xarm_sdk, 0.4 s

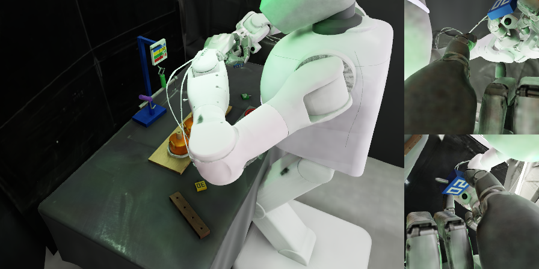R 306 -89 290, -50 78 -38, -86 -47 18, 30, tips -45 -77 198, -43 -117 198, -24 -79 95, -4 -82 90, 15 -87 80. L 298 -60 348, -20 -77 -61, 55 -60 58, 48, tips -50 69 198, -48 127 198, -25 78 98, -4 80 93, 15 85 83. Camera -16 879 870, 32 -66 -68, -90 -43 -2
right.set_servo_cartesian([306.0, -88.7, 290.5, 154.2, 65.0, -85.1])
right.set_gripper_position(272)
right.move_thumb(-44.7, -77.0, 198.2)
right.move_index(-43.1, -117.4, 198.3)
right.move_middle(-23.8, -79.3, 95.3)
right.move_ring(-4.0, -81.5, 90.3)
right.move_little(15.0, -87.0, 80.5)
left.set_servo_cartesian([297.7, -60.0, 348.0, 136.2, 32.7, 15.1])
left.set_gripper_position(430)
left.move_thumb(-50.4, 69.0, 197.7)
left.move_index(-48.4, 126.9, 198.1)
left.move_middle(-25.3, 78.3, 97.7)
left.move_ring(-4.0, 79.8, 93.2)
left.move_little(14.8, 84.7, 82.9)

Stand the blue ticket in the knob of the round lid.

right.set_servo_cartesian([304.6, -98.5, 311.5, 149.4, 66.8, -89.6])
right.set_gripper_position(0)
right.move_index(-43.1, -117.3, 198.2)
right.move_ring(-4.0, -81.5, 90.4)
left.set_gripper_position(453)
left.move_index(-48.4, 126.8, 198.1)
left.move_middle(-25.2, 78.2, 97.8)
left.move_ring(-4.1, 80.0, 93.1)
